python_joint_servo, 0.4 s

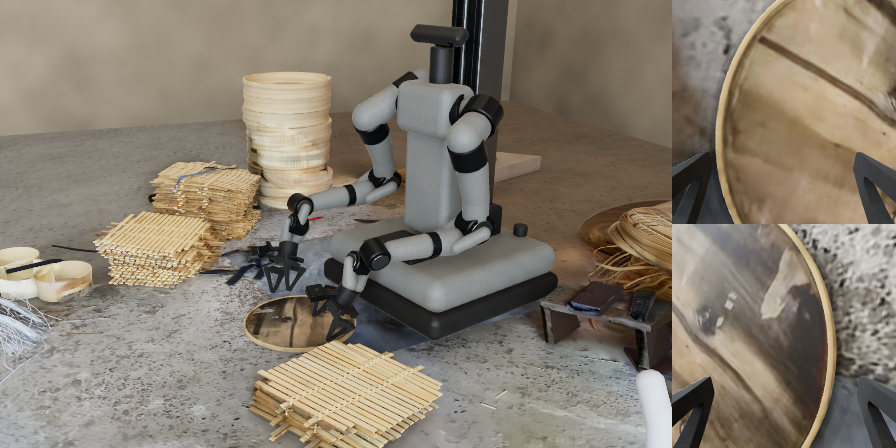R joints 32 25 17 -122 24 61 -24, 383 -245 51, 46 38 -80, 4 -91 -41, 90. L joints 28 5 -18 -115 10 61 3, 411 7 50, 41 -36 -84, -19 -93 31, 90. Torso joints 11. Base. Camera 1312 1315 908, -55 -76 -34, -81 58 0
right.servo_j([0.567, 0.432, 0.297, -2.127, 0.421, 1.070, -0.427])
right.gripper.move(0.090)
left.servo_j([0.481, 0.084, -0.314, -2.010, 0.166, 1.058, 0.049])
left.gripper.move(0.090)
torso.move(0.011)
base.move(0.000, 0.000, 0.000)

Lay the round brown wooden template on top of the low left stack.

right.servo_j([0.555, 0.433, 0.282, -2.095, 0.417, 1.032, -0.427])
right.gripper.move(0.089)
left.servo_j([0.471, 0.083, -0.314, -1.971, 0.158, 1.021, 0.034])
left.gripper.move(0.089)
